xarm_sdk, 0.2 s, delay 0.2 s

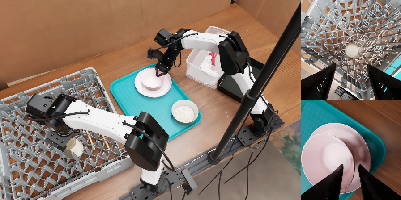R 470 -22 45, 12 34 -93, 62 -76 -20, 32. L 270 471 193, 23 18 -96, 59 -81 -1, 73. Camera -155 363 941, 47 -25 -84, -47 -88 0
right.set_servo_cartesian([470.2, -22.0, 44.5, -168.0, -17.4, 35.5])
right.set_gripper_position(287)
left.set_servo_cartesian([269.9, 470.9, 193.4, -179.6, -17.0, 36.0])
left.set_gripper_position(654)

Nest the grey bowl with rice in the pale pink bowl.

right.set_servo_cartesian([465.1, -23.0, 115.1, -168.9, -20.4, 35.2])
right.set_gripper_position(298)
left.set_servo_cartesian([271.1, 470.4, 210.8, -180.1, -18.9, 36.1])
left.set_gripper_position(658)
